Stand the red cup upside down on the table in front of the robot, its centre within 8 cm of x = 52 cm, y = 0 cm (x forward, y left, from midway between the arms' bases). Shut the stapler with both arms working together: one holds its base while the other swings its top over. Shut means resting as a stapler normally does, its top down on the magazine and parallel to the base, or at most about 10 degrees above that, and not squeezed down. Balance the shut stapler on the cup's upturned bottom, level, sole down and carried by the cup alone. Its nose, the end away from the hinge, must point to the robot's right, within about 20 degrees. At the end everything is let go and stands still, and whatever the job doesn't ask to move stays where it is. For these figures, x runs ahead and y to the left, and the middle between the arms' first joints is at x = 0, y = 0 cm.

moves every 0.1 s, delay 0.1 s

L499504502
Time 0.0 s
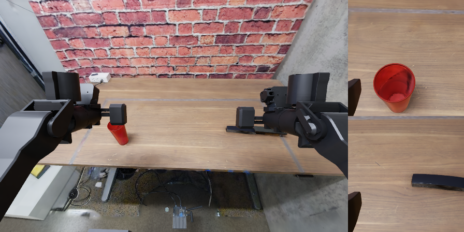C546 R568587336503563577600497498087 L441588341500562579600502498086

L497514505500499500500
L494528509500498500500
L491539511501497499500
L488548510501497499500
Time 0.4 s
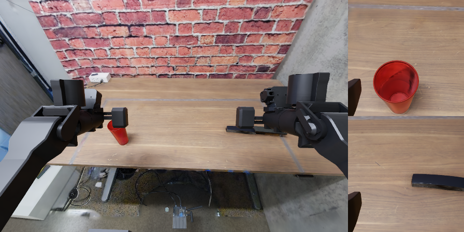C546 R568587336503563577600497498087 L439595343499562579600502500086

L488552506501497499500
L489551501501497500500
L490545497501497499500
L492535495500498499500
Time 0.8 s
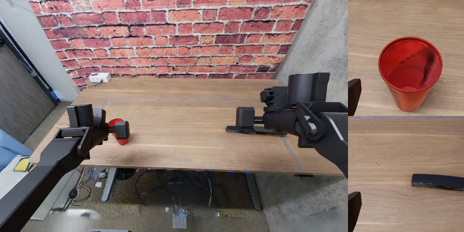C546 R568587336503563577600497498087 L435613345496560580600501504086

L495521496
L499509499
L500502500
hold
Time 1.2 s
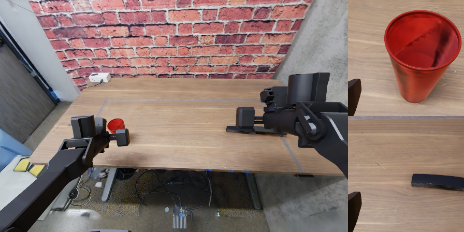C546 R568587336503563577600497498087 L432622344495560580600500506086

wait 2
R498500500500500502500 L501501502501500501500
R497501500500500503500 L501501503
R493502499500501507500 L501504506
R490503499499501510500 L500505508
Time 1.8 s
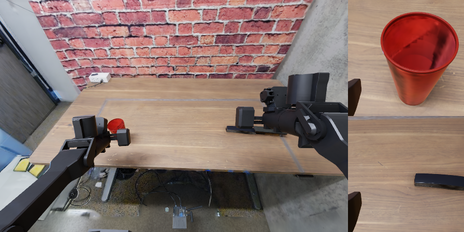C546 R567588336501564577600500498087 L433623344495560580600500506086

R487503498499501513500 L500507511
R485503498499502514500 L500508512
R484504498499502515500 L500508513
R485503498499502515500 L500509512
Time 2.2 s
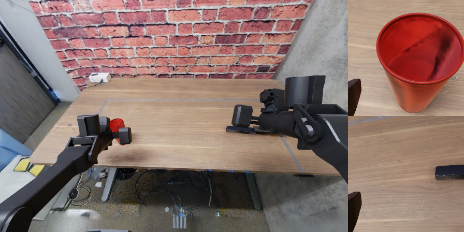C546 R562589336492564576598517495087 L433626349495560580600501506086

R491502498500501509500 L500505507
R491502499500501509500 L499505507
R487502498499501512500 L500507510
R490502499499500509500 L500506507
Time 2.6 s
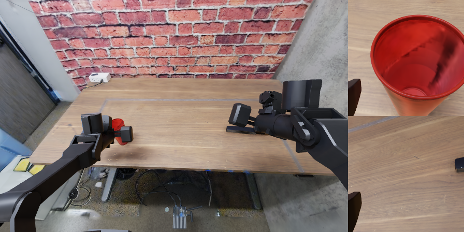C546 R558591335485563576595532493087 L433628352495560580600501506086

R490502498500501509500 L499505507
R488503498500501512500 L499507510
R491502499499501509500 L499506507
R491502499499501509500 L499505507
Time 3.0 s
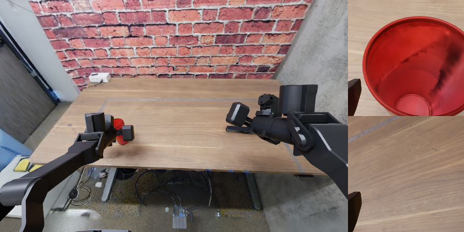C546 R554592334476561575588546490087 L433631356495560580600501506086

R488501499500501512500 L499507510
R491502499500501509500 L500505508
R490501499500501509500 L500505506
R488503498499501512500 L499505507
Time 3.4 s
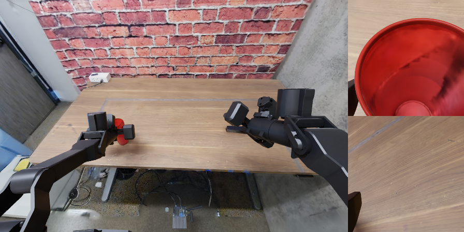C546 R550593334470559575582556489087 L433633358495560580600501506086

R485504498499502515500 L499505506
R485503498499502515500 L499503504
R484503498499502515500 L500501502500500500495
R485502498499501515500 L500500501500500500495
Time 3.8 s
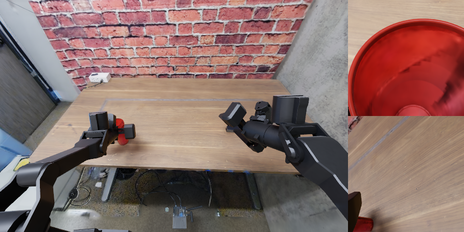C546 R545594333462553576569570485087 L432635360495560580600501506085

R491502498499500509500 L500500500500500500492
R491501499500501509500 L500501500500500500492
R487502498500501512500 L500501500500500500492
R485504498499502515500 L500501500500500500492
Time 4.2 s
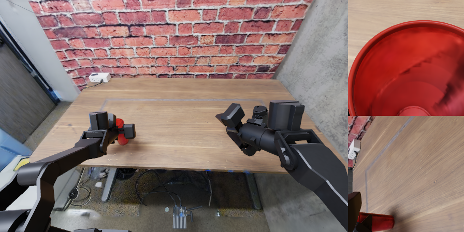C546 R541595333457549576560578484087 L432635361495560580600501506070

R486503498499502515500 L500500500500500500495
R491501499499501509500 L500500500500500500492
R492501498499501508500 L500500500500500500495
R490501498500501509500 L500500500500500500495
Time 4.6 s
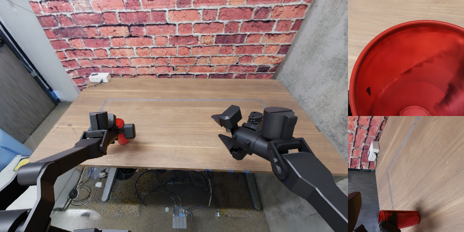C546 R536597332451541577543588480087 L432635361495560580600501506065

R490502499500501510500 L500499500500500500506
R491502499500501509500 L500497500
R492502498499501508500 L500496500
R492501498499500508500 L500495500
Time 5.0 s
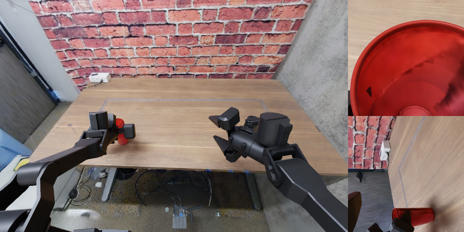C546 R532598332448536577533592480087 L432635361495560580600501506065

R494500499500500507500 L500495501
R494501499500501506500 L500493501
R493501499500501506500 L500493500
R494501499499500506500 L500493500
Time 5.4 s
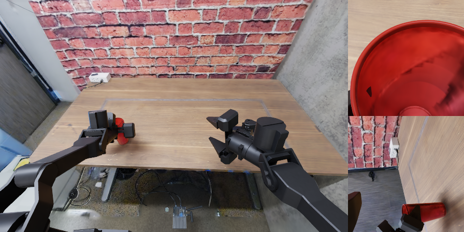C546 R530599331445532577524595478087 L432634360495560580600501506065

R495500500500500505500 L500493501
R495501499500501505500 L500493501
R496500499500501504500 L500495500
R496501500499501504500 L500495500
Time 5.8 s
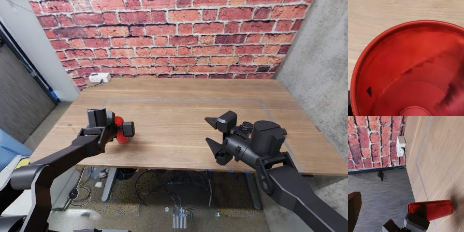C546 R527599331444528578517596478087 L432631360495560580600501506065

R496500500500500504500 L500495500
R495501499500500505500 L500494501
R496500499500501505500 L500494501
R496501499500501505500 L500494501
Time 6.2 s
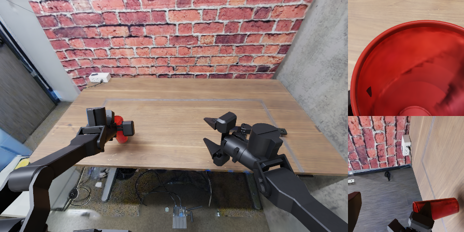C546 R526600331443524578510597477087 L432630360495560580600501506065

R497501500500500503500 L500495500
R496500500500500504500 L500495500
R495500499499500504500 L500495501
R496501499500500503500 L500496501
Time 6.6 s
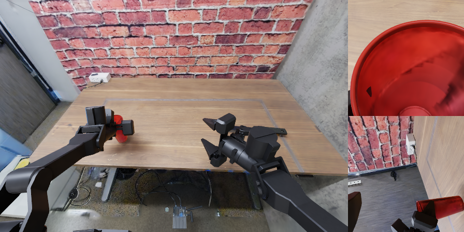C546 R524600331442522579505597477087 L432628360495560580600501506065

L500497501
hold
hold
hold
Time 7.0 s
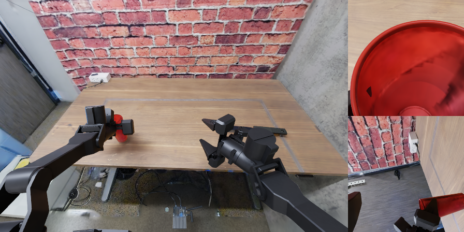C546 R523600331442521579503597476087 L432628361495560580600501506065

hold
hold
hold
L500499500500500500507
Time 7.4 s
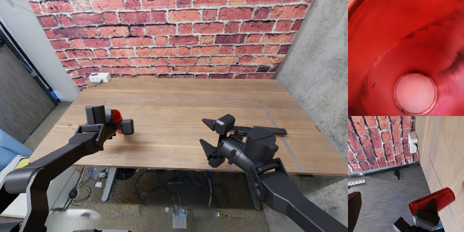C546 R523600331442521579503597476087 L432628361495560580600501506062

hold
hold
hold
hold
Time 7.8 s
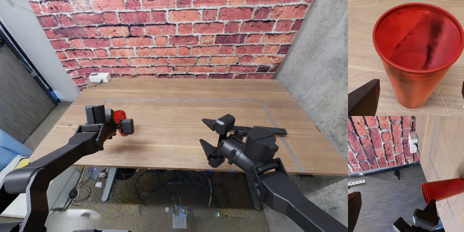C546 R523600331442521579503597476087 L432627361495560580600501506059

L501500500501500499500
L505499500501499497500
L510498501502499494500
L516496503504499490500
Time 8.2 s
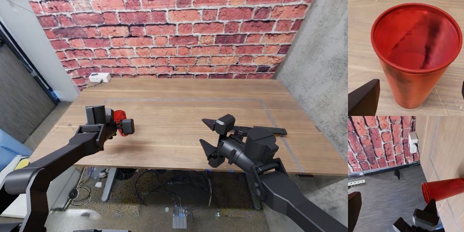C546 R523600331442521579503597476087 L434627361496559581600498507059

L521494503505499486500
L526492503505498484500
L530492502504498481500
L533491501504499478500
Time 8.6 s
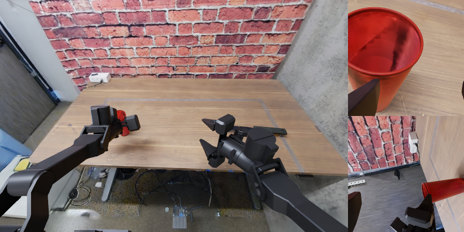C546 R523600331442521579503597477087 L443625362504554584597479509059

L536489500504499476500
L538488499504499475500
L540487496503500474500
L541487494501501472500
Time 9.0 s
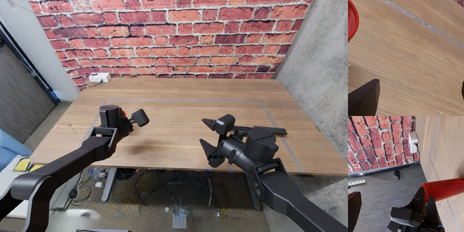C546 R523600331442520579503597477087 L458620362518546587585448509059

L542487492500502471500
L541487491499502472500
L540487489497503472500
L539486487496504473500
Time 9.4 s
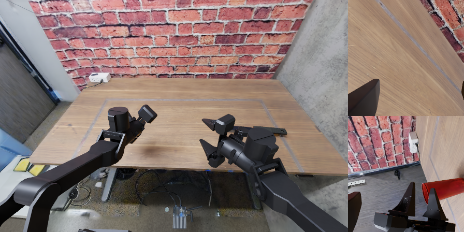C546 R523600331442520579503597477087 L473616360533537587562422509059

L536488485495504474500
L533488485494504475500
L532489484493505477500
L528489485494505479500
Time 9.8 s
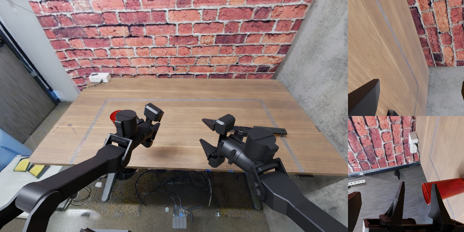C546 R523600331442520579503597477087 L488610354549527583532406513059

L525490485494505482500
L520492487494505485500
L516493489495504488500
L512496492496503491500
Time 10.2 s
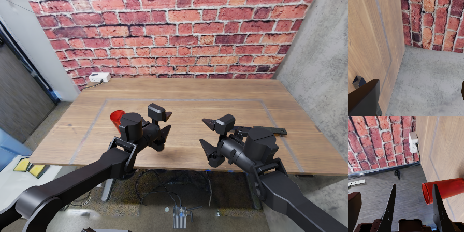C546 R523600331442520579503597477086 L499605348561520577506402521059

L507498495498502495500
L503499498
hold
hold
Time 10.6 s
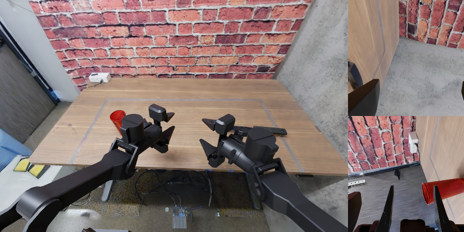C546 R523600331442520579503597477086 L501604346564518575500403524059

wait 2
L500500500500500500527
L499500500500500500527
L500500500500500500514
hold
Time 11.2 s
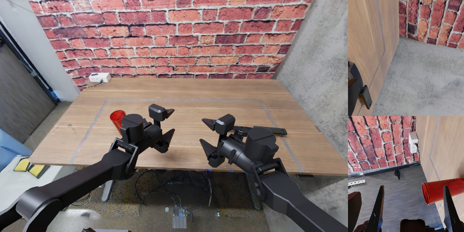C546 R523600331442520579503597477086 L501604346564518575500403524087

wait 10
L499501500
L496502503502499503500
L491503506503498507500
L487504509504497510500
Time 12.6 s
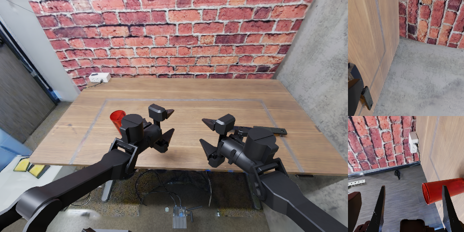C546 R523600331442520579503597477086 L501604346563518575501403523086

L482505511505496513500
L478506513506495516500
L475508514506495519500
L471509515507495521500
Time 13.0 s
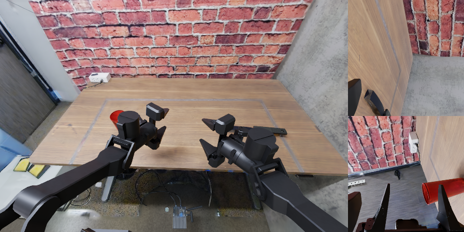C546 R523600331442520579503597477086 L493607351555524580520403516086

L468510514506496523500
L465511514505496525500
L463511513504496527500
L461511511504497528500
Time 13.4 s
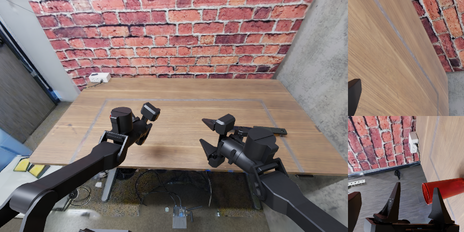C546 R523600331442520579503597477086 L479612357541533585550414510086

L459511510502498528500
L460511508501498528500
L460511506500499528500
L460510503498500527500
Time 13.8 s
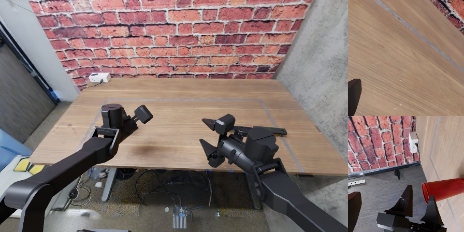C546 R523600331442520579503597477086 L462616361524543587579439509086

L461509501497501526500
L464509499496501524500
L467508499496501522500
L470506498495502520500
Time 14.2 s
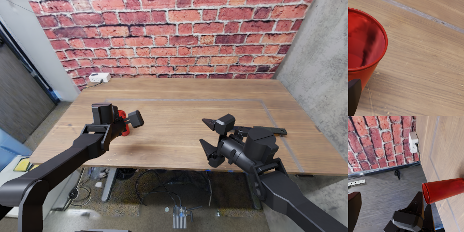C546 R523600331442520579503597477086 L448620361510552585594467508086

L473506497495502517500
L477505497496502515500
L481504497496501512500
L487503497497501509500
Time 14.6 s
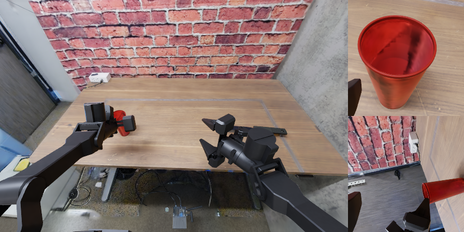C546 R523600331442520579503597477086 L436622359499558581600494506086

L492502498498501505500
L497501500
hold
hold
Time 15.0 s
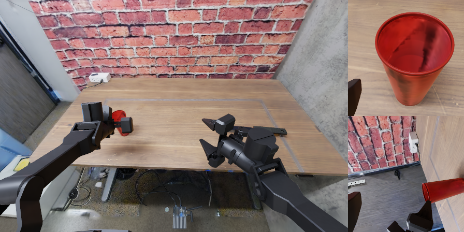C546 R523600331442520579503597477086 L433623359495560580600500506086

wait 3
L499501501
L500502502
L499504505
L498505508
L497507511
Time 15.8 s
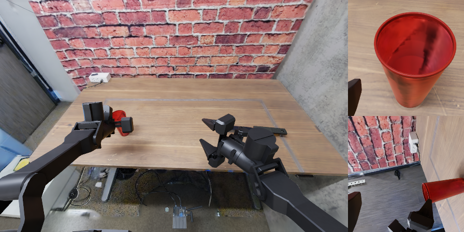C546 R523600331442520579503597477086 L433624360495560580600500506086

L498508512
L498509512
L498509512
L499505508
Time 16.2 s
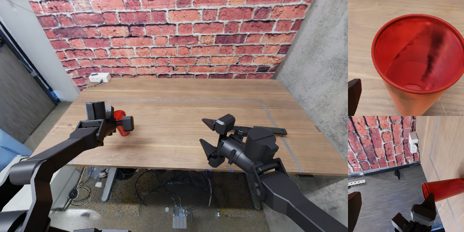C546 R523600331442520579503597477086 L432627365495560580600500506086

R501500500 L499505507
R500499500 L500507510
L500505507
L499505507
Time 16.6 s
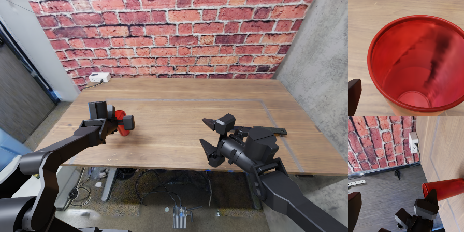C546 R524600331442520579502597477086 L431630368495560580600500506086

L499508509
L500505508
L500504507
L499505508
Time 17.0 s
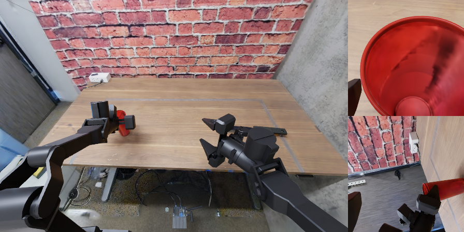C546 R524600331442520579502597477086 L431632371495560580600500506086

L499505507
L500504506
R500500500499501500500 L500505506
L499504504
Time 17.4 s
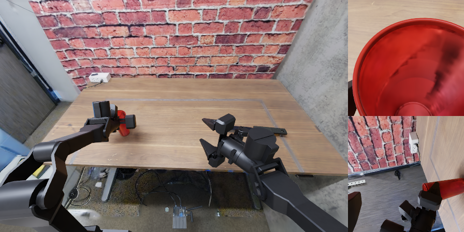C546 R524600331442521579503597476086 L431634373495560580600500506086

L499501502
L500500501500499500495
L500500501500499500495
L501500500500500500492
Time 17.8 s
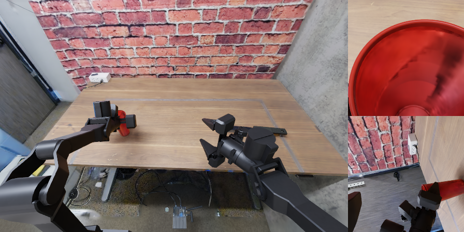C546 R524600331443521579503597476086 L431635374495560580600500506080

L500500500500500500492
L500500500500500500492
L500500500500500500492
L500499500500500500492
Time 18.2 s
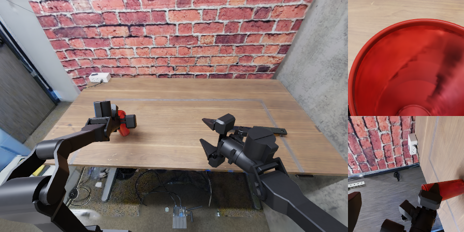C546 R524600331443521579503597476086 L431635374495560579600500506068

L500497500500500500493
L500494500500500500495
L500493500500500500495
L500493500501500500506
